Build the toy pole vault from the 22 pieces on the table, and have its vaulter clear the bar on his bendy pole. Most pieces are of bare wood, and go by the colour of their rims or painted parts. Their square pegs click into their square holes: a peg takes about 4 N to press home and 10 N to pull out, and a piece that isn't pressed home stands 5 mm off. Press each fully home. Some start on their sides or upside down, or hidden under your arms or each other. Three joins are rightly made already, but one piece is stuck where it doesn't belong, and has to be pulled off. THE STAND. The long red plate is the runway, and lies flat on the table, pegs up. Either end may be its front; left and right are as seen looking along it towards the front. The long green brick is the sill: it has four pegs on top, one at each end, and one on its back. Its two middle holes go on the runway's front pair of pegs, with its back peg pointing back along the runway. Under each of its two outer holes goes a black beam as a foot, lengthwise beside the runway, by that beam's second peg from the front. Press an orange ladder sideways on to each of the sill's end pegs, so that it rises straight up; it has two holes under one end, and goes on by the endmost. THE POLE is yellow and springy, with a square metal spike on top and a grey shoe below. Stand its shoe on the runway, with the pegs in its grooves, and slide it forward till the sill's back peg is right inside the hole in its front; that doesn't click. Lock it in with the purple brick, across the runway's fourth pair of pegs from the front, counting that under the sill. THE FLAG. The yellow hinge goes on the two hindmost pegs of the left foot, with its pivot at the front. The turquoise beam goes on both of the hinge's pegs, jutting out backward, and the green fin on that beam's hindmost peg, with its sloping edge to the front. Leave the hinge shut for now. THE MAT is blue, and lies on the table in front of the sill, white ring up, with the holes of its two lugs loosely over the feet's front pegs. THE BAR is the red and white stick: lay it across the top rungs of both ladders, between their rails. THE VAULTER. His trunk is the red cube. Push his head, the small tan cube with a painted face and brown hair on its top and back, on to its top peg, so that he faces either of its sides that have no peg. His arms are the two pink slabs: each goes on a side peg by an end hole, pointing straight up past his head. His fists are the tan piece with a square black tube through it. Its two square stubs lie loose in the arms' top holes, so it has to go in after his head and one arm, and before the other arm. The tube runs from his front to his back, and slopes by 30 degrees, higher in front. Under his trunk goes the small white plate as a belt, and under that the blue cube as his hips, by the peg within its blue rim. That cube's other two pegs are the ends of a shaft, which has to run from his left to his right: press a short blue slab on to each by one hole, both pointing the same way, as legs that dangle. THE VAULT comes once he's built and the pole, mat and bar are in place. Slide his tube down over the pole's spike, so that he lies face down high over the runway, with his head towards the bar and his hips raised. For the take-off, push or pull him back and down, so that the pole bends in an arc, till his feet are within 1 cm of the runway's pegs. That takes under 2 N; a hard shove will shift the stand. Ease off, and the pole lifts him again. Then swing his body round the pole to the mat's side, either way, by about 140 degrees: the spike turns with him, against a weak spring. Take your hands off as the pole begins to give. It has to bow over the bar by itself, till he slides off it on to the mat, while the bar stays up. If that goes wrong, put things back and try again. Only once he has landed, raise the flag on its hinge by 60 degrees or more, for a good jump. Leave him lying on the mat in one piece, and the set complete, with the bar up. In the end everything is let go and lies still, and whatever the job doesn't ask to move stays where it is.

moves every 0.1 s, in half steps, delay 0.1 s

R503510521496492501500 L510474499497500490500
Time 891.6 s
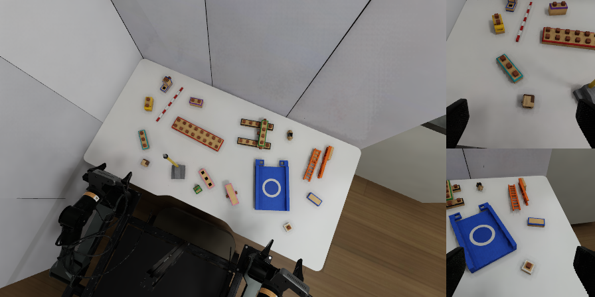C578 R550719213549551571583498444100 L400736281525563573594501467100

R504518544494484502500 L523448499493500480500
R497536576491472502500 L541412499486502465500
R493546596490466501500 L557388501479502454500
R478556603489460499492 L572380501470504450500
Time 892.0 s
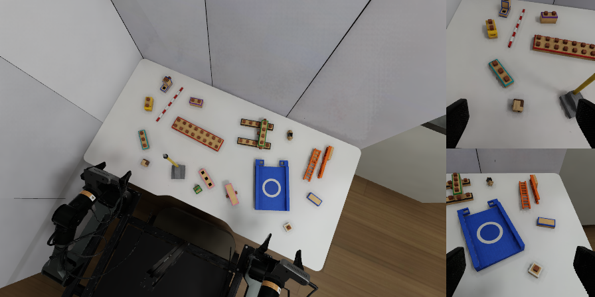C578 R549723220541554573588497453100 L404727281533563571593489466100

R464562605489456499492 L579380503465504451500
R447568595492452499484 L590388504460502453500
R432572587492450499487 L599394507455502457500
R422576572492450499482 L612408507450502464500
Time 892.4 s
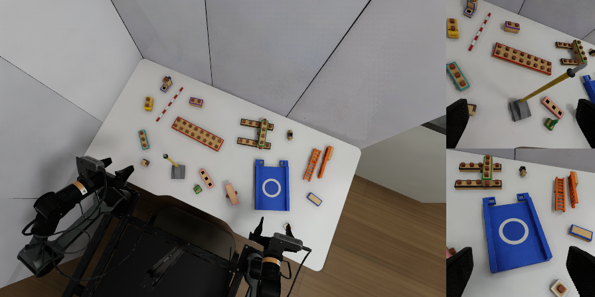C578 R543734236521561577597496477083 L417706282551563558586459469100

R415578560492450499488 L620418508449504468500
R409582544492452499484 L629436505446504478495
R407582533490454501489 L635448503445504482495
R406582523491454502495 L639470502446500489495
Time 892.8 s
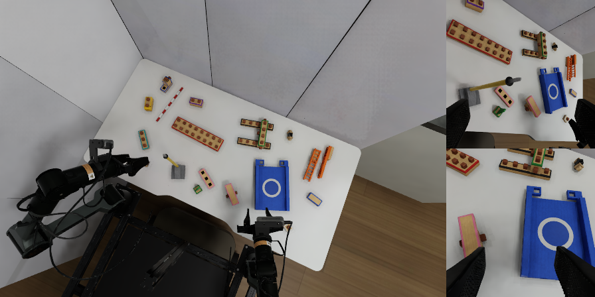C578 R529749244497566575600496507061 L436692284563568538577438482097

R405584516490454503500 L640484501447500493500
R422578523493464504500 L642506494448500500500
R440570531495474504500 L643518491449500505500
R464540526500486503500 L636538486451500508495
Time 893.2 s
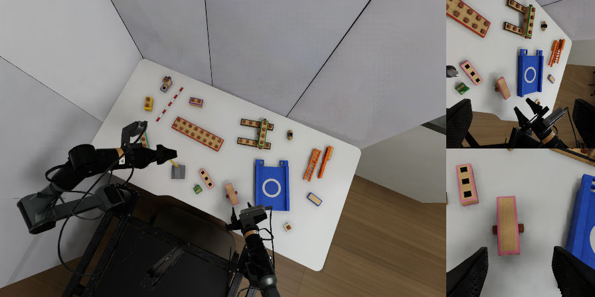C578 R515763247480572566595499530058 L459690285565574517575434501094

R483516514503494503500 L632552484452500512495
R495504504 L622564482456498514495
L618574480459498517500
R499504498 L607588477462498520500
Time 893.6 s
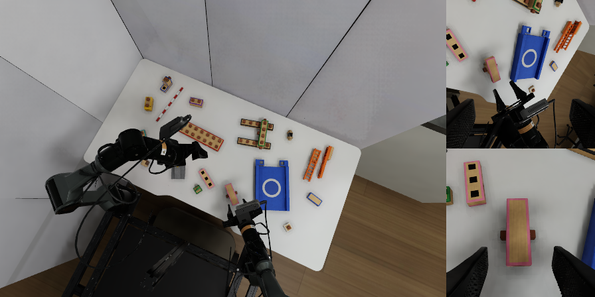C578 R512766250476572565594501534058 L481700284558582497581443518087

R500504497 L600594475463498521500
R502504499 L587602475466498522495
R502504499 L578608475466498522495
R502504499 L567616474469498522500
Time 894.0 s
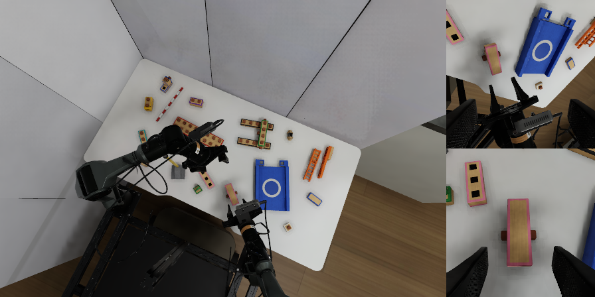C578 R511766249476572565594501534058 L497718282546587482587459528083

R502504499 L560620472470498523500
R502504499 L552624471473498523500
R502504499 L545626472474498522500
R500506497 L531628468474498522500
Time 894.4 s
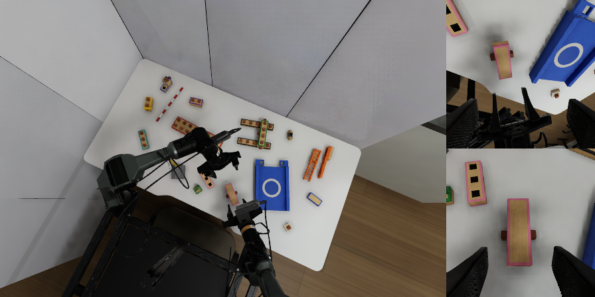C578 R511766249476572565594501534058 L505740278533589468592479534082

R502504499 L522628465476500521500
L516614460480500517500
L511600454485502513500
R500504497 L507560465491502508500
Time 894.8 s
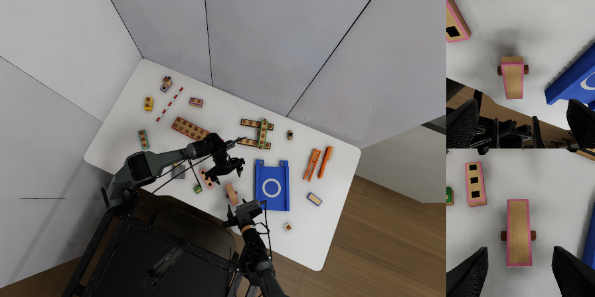C578 R512766250476571566594501534058 L508761274522588457593495536082

R500504497 L503530476495502504500
L502510487
L501504492
L501504492
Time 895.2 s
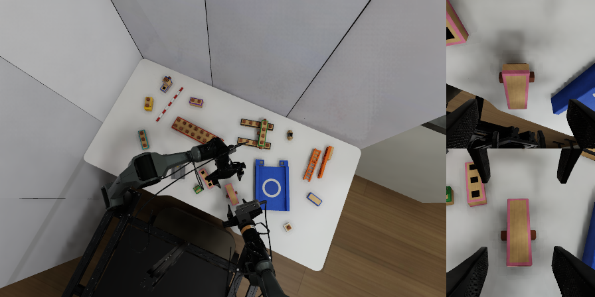C578 R512766249476572566594501534058 L508766271519587455593497535082

L501504492
L501504492
L501504492
L501504492
L501504492
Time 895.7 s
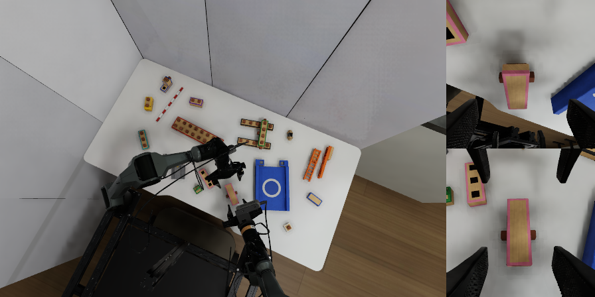C578 R512766249476571566594501534058 L508766271519587455593497535082

L501504492
L501504492
L501504492
L501504492
L500502494
L500502497
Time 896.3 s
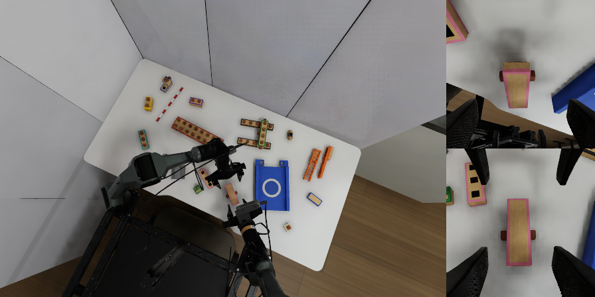C578 R512766249476571566594501534058 L508766270519587455594498535082

L499502498
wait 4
R495518512
R491536523
R488542532502498499500
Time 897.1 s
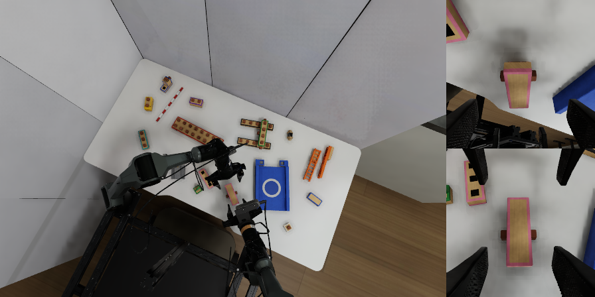C578 R511769250476572565594501534058 L508766270519587455594498535082

R488536532
R489524528
R489516528
R491510529
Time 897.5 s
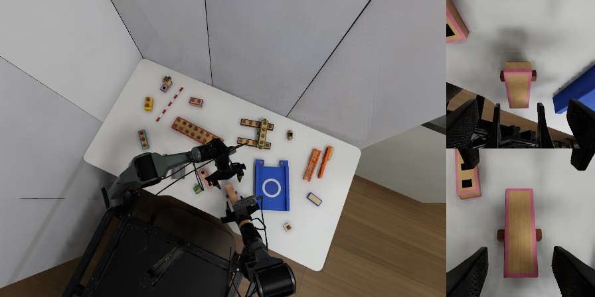C578 R510777253476574563594501535058 L508766270519587454594498535082

R489508528
R491506526
R493502519
R493500519
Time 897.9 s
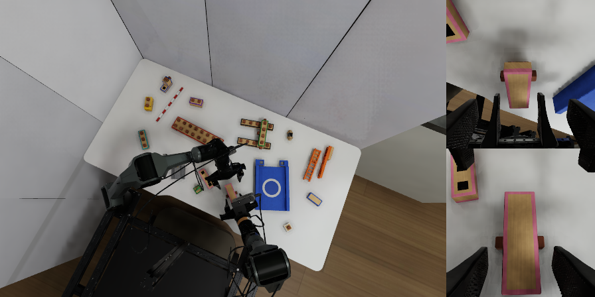C578 R509779255476573563594501535058 L508766270519587454594498535082

R493502519
R493506522
R493504519
R493500517
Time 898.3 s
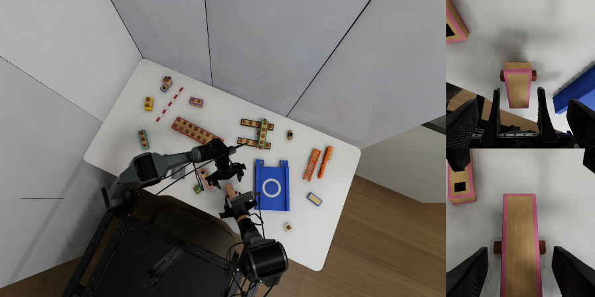C578 R508781257476573563594501535058 L508766270519587454594498535082

R495496512
R496494511503500500460
R496494511503500500460
R496494511501500502460
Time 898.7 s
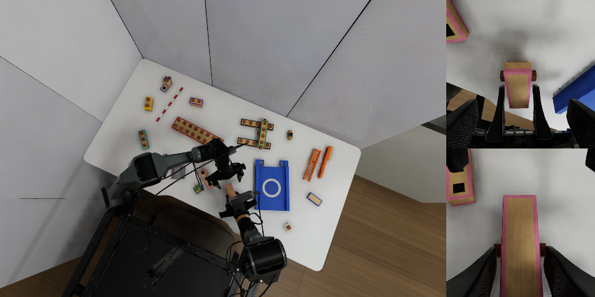C578 R508781258476573564594500535037 L508766270519587454594498535082

R497494508501500502470
R497496508501500502470
R497496508500500500470
R497496508
R498496507
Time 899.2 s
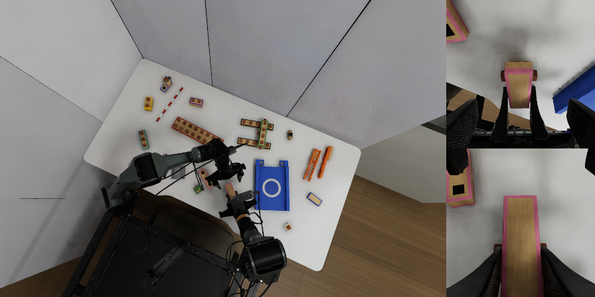C578 R508781258476573564594500535031 L508766270519587454594498535082

R498494507
R498494507
R498494507
R498494507
R498494507
R498494507
R498494507
R498494507
R498494507
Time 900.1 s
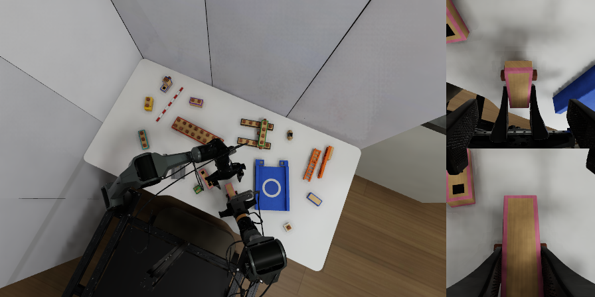C578 R508781258476574563594500535031 L508766270519587454594498535082

R498494507
R498494507
R498494507
R498494507
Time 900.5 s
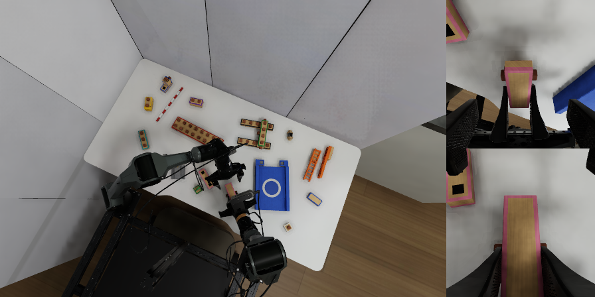C578 R508781258476574563594500535031 L508766270519587454594498535082

R498496504
R500496503
R498498501
hold
L504520489497498500500
L507540478
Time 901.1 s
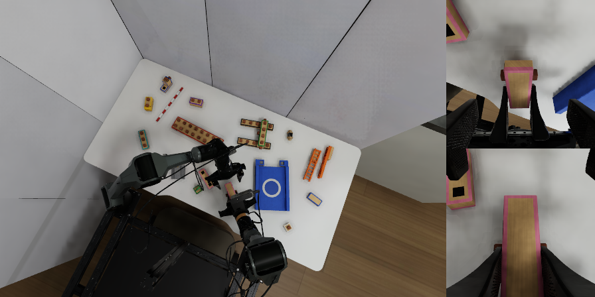C578 R508781259476573564594500535031 L508767270519587454594498535082

L508554469
L508560467497498500500
L509554471
L510546478
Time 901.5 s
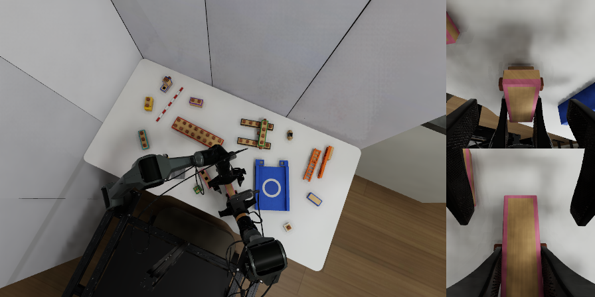C578 R508781259476573564594500535031 L509775265520586453593498536082

L508532485
L505526488
L505522488
L504522489
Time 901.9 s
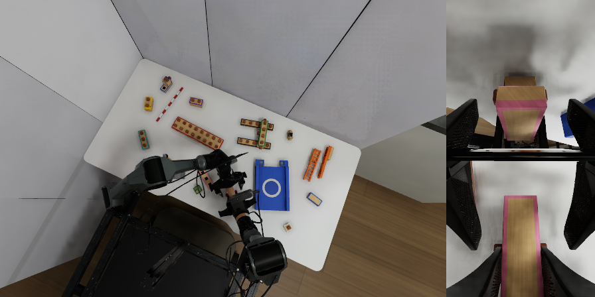C578 R508781259476573564594500535031 L511780262521586454593498537082

L504520489
L502514493
L502512493
L502514493
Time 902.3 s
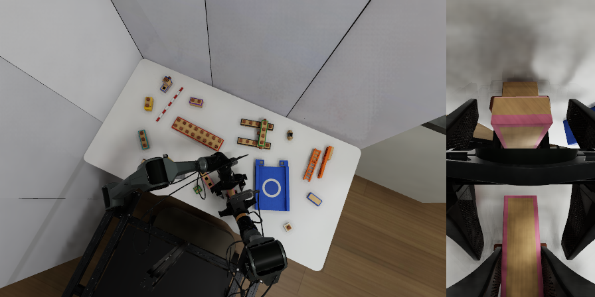C578 R508781259476573564594500535031 L511783261521586454593498537082

L502516493
L502514493
L500510497
L499506498
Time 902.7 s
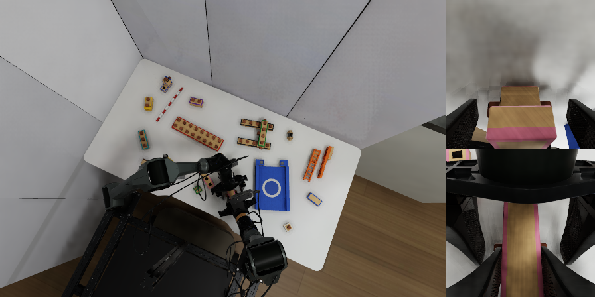C578 R508781259476573564594500535031 L512785260521586454593498537082

L499502498498498501460
L499502498498498501460
L500502500498498501460
L501500502500500500460
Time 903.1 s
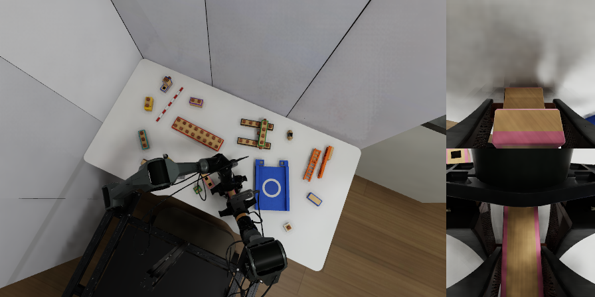C578 R508781259476573564594500534031 L511785259520586453593498537053

L501500502500500500460
L501502502500498500460
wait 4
R496486514508500503490 L493512501500500503490
R491470526515500505490 L487526500501500507490
R489458536522500507490 L481534503502500509490
R489460536522500507490 L483532502501500507490
R490460535521500506490 L483532502501502507490
R490460535521500506490 L483532502501502507490
R490460535521500506490 L483532502501500507490
R490460535522500507490 L483532502501500507490
R490460535522500507490 L483532502501500507490
R490460535522500507490 L483532502502500509490
R487460535522500507490 L483532502502500509490
R489464530519500507490 L479538510502500509490
R491466526518500506490 L476544518503500510490
R494468524515500505490 L474546522506500510490
R493470522515500505490 L473548523506500510490
R492466525518500506490 L471552522505500512490
R491462529519500507490 L468558525506500513490
R491460529521500506490 L467558526506498513490
R491458532522500507490 L467560526506498513490
R489454536525500508490 L464564526507500515490
R490454535523500509490 L465564527507500515490
R490454535523500509490 L465562527507498515490
R489454533525500508490 L465562527507500515490
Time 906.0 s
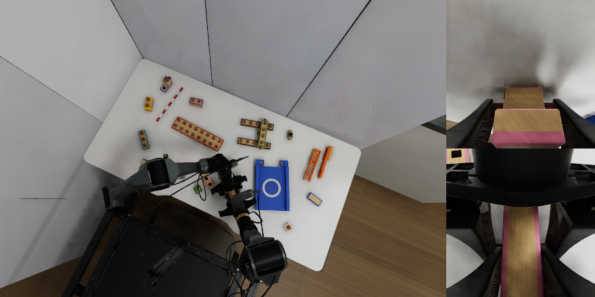C578 R508781259476573564594500535031 L511785259520586453593498537053

R487454535525500508490 L465564527506500513490
R487454535525500508490 L465564527506500513490
R490454535523500509490 L465564527507500515490
R490454535523500509490 L464564526507500515490
R490454535523500509490 L465564527507500515490
R487454535525500508490 L465564527507500515490
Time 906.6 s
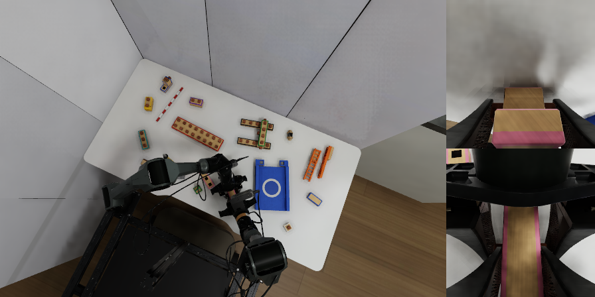C578 R508781259476573564594500535031 L511785259520586453593498537053

R487454535525500508490 L464564526507500515490
R490454535525500508490 L465564527506500513490
R490454535523502509490 L464564526506500513490
R489450539526502509490 L461566525506500516490
R488444542529500509490 L457570527507500518490
R488442544531500508490 L456572525507502518490
R488438547532500509490 L451576523506502519490
R486434549535500510490 L450578525506502519490
R486434549533502511490 L451576523506502519490
R486434549533500511490 L451576523506502519490
R486434549533500511490 L451576523506502519490
R486434549533502511490 L451576523506502519490
R485434550535500510490 L451576523506502519490
R486434549535500510490 L451576523506502519490
R486434549533500511490 L451576523506502519490
R486434549533500511490 L451576523506502519490
R486434549533502511490 L451576523506502519490
R484434548535500510490 L451576523506502519490
R486434549535500510490 L451576523506502519490
R486434549533500511490 L451576523506502519490
R490454535522500507490 L466556519505500515490
R493472522515502505490 L477540517503500510490
R495482512511500504490 L485530513504500507490
R496486511508500503490 L486528512502500506490
R500492506504500502490 L491520508
R500498500501500502490 L494514505503500503490
R500502497500500500490 L495508504501500502490
R499506493497500500490 L498504504
R502510490496500498490 L500500503500500500490
R502510490
R502510490496500498514
R502510490
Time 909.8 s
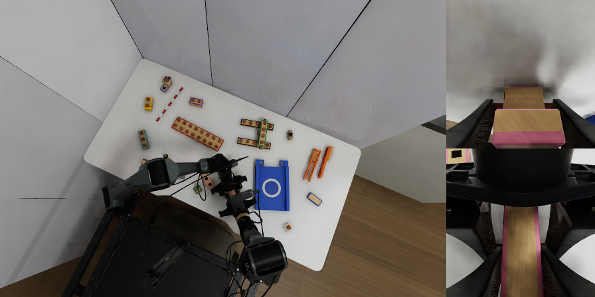C578 R508781259476573564594500535031 L511785259520586453593498537053

R503510492
R503508492496500498492
R503508492496500498491
R502510490496500498495
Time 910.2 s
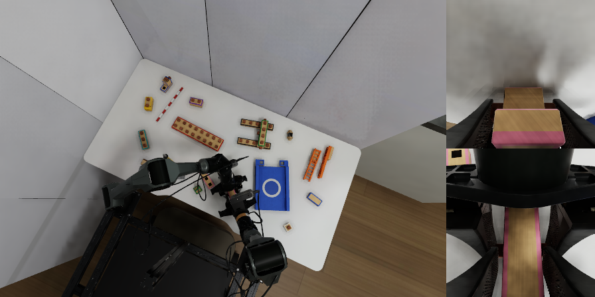C578 R508781259476573564594500535038 L512786259521586453593498537053

R502510490
R503508492
R503510492
R505510490
R505510490
R503506492
R503502492
R503498492
R505496490
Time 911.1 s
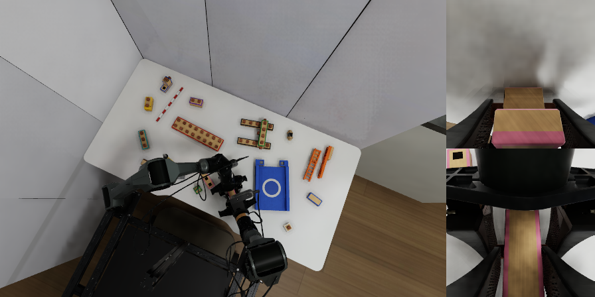C578 R508780259476573564594500535035 L512786259521586453593498537053

R504502489494500500500
R505506490494500500500
R503508492493500498500
R503508492493500498500
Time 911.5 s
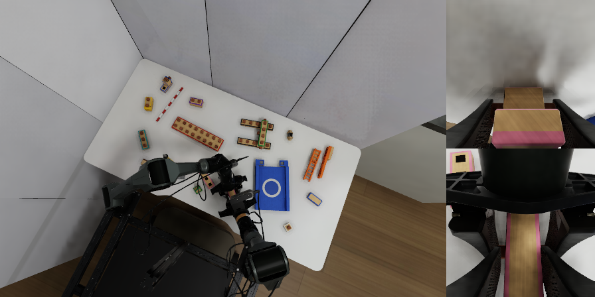C578 R508779259476573564594500535035 L512786259521586453593498537053

R503508492
R503508492
R503508492
R502508493
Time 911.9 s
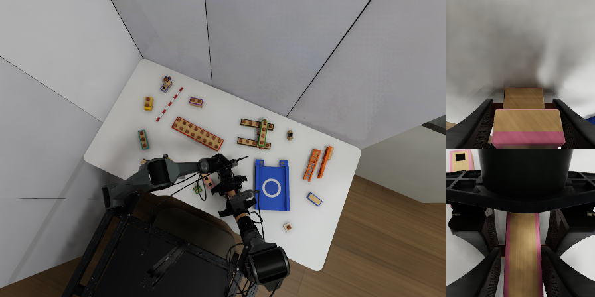C578 R508779258476574563594500535035 L512786259521586453593498537053

R502508493
R503508492
R503508492
R503508492
R503508492
R503508492
R503508492
R503508492
R502508493
R502506496
R502504496
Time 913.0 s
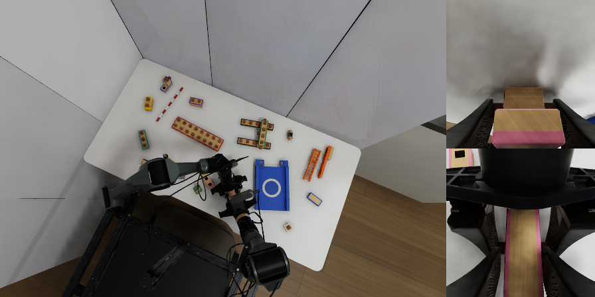C578 R508779258476574562593500536035 L511786259521586453593498537053

R502504496
R500504497
R500504497
R500504497
R500504497
R500504497
R502504496500500500465
R502506496499502498465
R498494504504500502470 L497512505501500502490
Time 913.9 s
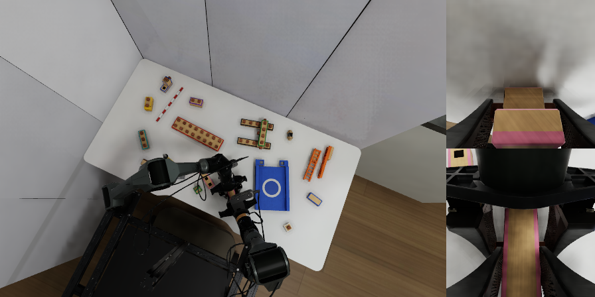C578 R508779258476575562594500535031 L511786259520586453593498537053

R496484514508500503470 L489524512504500505490
R494478521512502505470 L485532516504498507490
R492472525517500504490 L482540518505498509490
R491468526518500506490 L480544520505498509490
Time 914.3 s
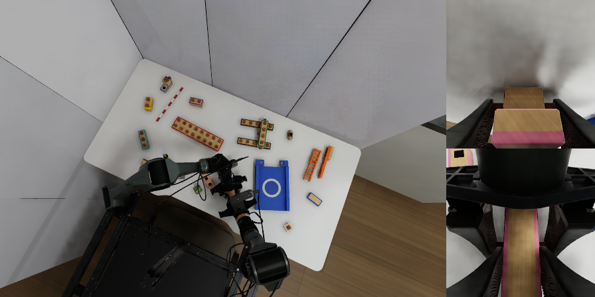C578 R508779258476574562594500535031 L511786259520586453593498537053

R492462531521500506490 L476548521506498510490
R490458535522502507490 L473552523505500512490
R489454536525502508490 L471556525506498513490
R489454536525502508490 L468556525506498513490
R487450540526500509490 L468560525506498513490
R487446543529500509490 L464564526506498513490
R488446544529500509490 L464564526506498513490
R487446543529500509490 L464564526506498513490
R486446541529500509490 L464564526507498515490
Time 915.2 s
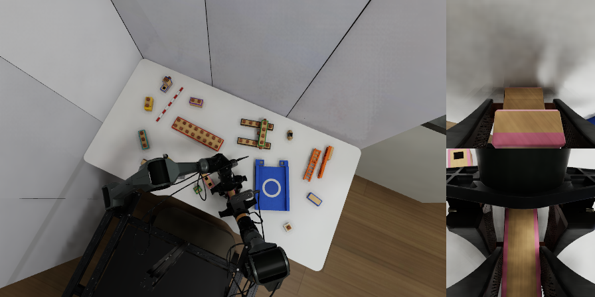C578 R508779258476574563594500535031 L511786259520586453593498537053

R486448541528500508490 L466564524507498515490
R487452540525500508490 L466564522505498515490
R489462533521500506490 L468564515506500513490
R493474522515500505490 L468564515506500513490
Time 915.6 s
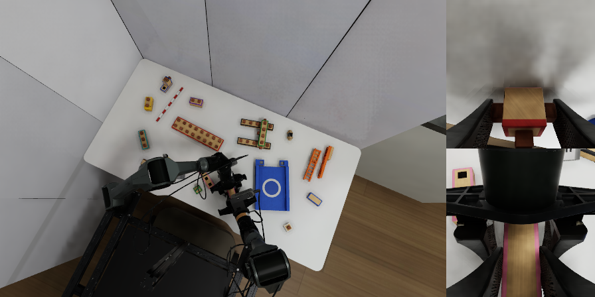C578 R507776261475569568594500535031 L511786261520586454593498537054

R493474522514500504490 L468562515505500515490
R493474522515500505490 L466562513505500515490
R493474522514500504490 L466562513505500515490
R493474522514500504490 L468564515506500513490
R493474522514500504490 L468564515505500515490
R493474522515500505490 L468562515505500515490
R493474522515500505490 L466562513506500513490
R493474522514500504490 L468562515506500513490
R493474522514500504490 L468564515505500515490
R493474522514500504490 L468562515505500515490
R493474522514500504490 L468562515506500513490
R493474522514500504490 L466562513505500515490
R493474522514500504490 L466562513505500515490
R493474522514500504490 L468562515506500513490
R493474522514500504490 L466562513506500513490
R493474522514500504490 L466562513505500515490
R494476521514500504490 L468564515505500515490
R494476521512500505490 L468564515506500513490
R505490490503500500490 L481526511502500506490
R514502461492500497490 L495490510500500500490
R518500445489500496490 L492494515
R525506431485500495490 L487506522
R532514436485500495490 L487516527
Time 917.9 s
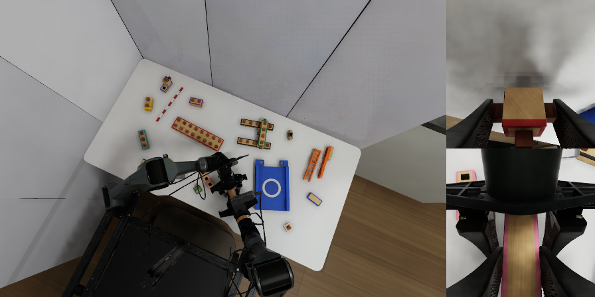C578 R508773258475569568594500534031 L511783261521586453593497537054

R537516447485500495490 L486516530
R560528462482502492490 L487512519
R577536470481504490490 L488508510500504503490
R604538468480510486490 L484508500503518503490
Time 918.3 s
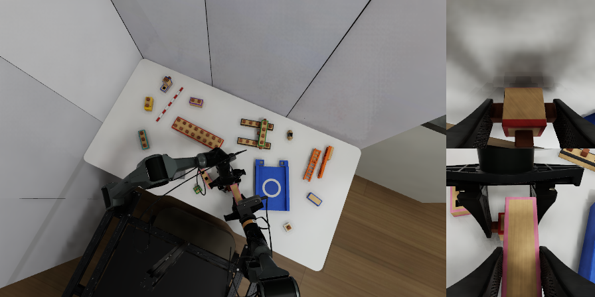C578 R514770256476567570593497536031 L511784266522587455592497539054

R633538465477524486490 L478512493503530503490
R660536460472544482490 L464518489502534509490
R684536453467562481490 L444528484500538516490
R706524457467588481490 L430538483495532522490
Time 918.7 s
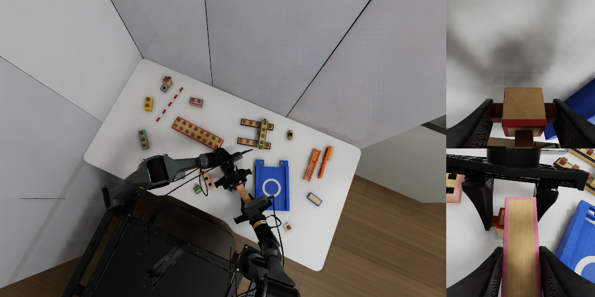C578 R526768256477566572590486542031 L517781267527587458593487533053

R698504464476592484490 L433540484495524522490
R616484487492568497490 L472522492498508510490
R568482505499560511490 L488512495
R521512521502550527490 L490510495
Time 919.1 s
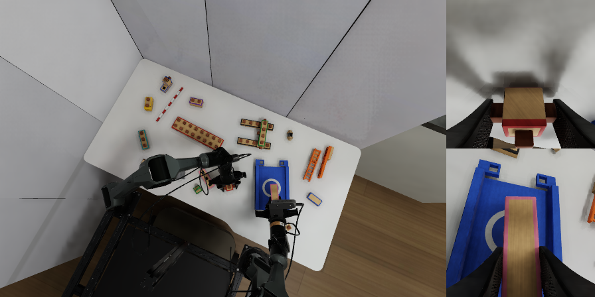C578 R553765256514569570598481499031 L509785266514588455597496522053

R491542532500540537490 L490510495
R485584526495526531490 L490510495
R489606518490518522490 L490510495
R494598502488510510490 L490510495
